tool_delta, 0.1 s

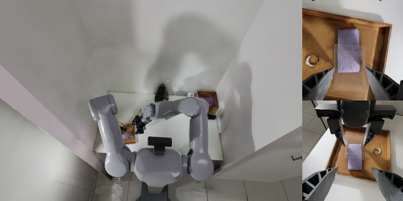R -130 1109 483, -58 80 -17, -28 0 96, 58. L -218 1170 455, 22 97 7, 29 0 -96, 54. Camera 1187, 0 83 56, 100 0 0

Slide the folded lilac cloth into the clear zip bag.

R500500500500500500501 L500500500500500500493
